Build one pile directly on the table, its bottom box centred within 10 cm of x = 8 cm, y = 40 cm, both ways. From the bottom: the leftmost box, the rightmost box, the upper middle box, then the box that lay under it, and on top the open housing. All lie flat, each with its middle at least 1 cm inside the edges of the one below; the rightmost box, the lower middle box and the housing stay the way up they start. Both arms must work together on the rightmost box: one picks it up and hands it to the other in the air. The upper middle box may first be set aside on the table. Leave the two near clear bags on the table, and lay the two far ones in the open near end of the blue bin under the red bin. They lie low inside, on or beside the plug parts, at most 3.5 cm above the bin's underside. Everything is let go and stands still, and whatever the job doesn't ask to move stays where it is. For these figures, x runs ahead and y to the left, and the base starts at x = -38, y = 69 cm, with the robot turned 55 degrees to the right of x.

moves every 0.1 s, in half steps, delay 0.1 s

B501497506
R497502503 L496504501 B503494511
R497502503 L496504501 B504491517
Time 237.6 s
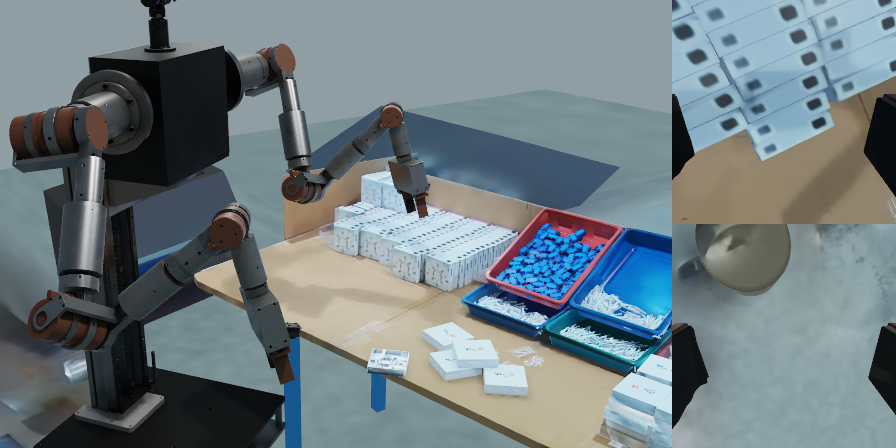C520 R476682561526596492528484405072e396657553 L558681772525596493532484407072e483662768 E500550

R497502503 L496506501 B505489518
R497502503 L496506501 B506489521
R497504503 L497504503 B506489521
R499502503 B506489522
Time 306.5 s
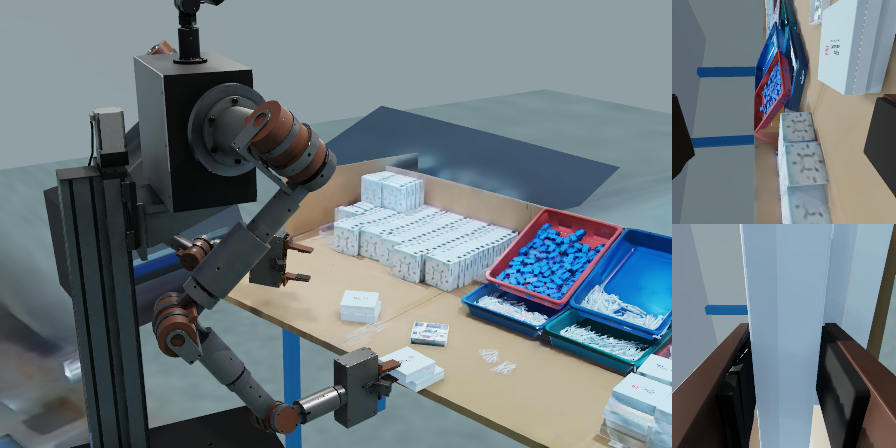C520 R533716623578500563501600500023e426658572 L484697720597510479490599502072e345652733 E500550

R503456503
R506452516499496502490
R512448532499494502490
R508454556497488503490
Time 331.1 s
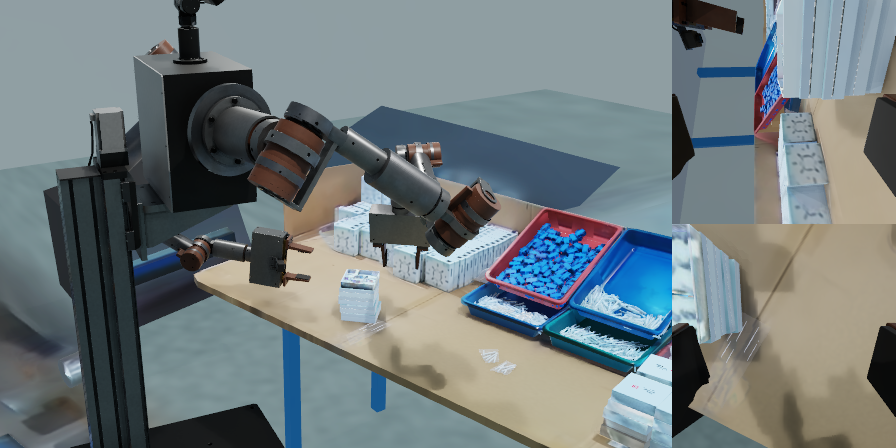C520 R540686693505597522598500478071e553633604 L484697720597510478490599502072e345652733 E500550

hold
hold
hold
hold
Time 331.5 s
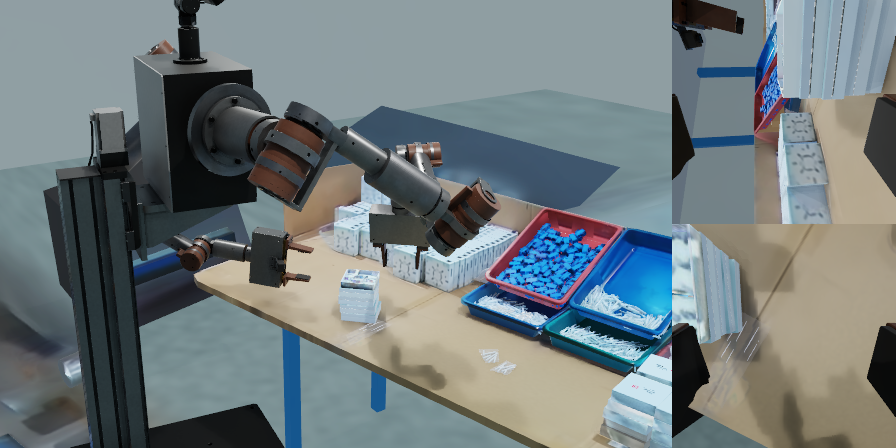C520 R540686693505597522598500478071e553633604 L484697720597510478490599502072e345652733 E500550

done
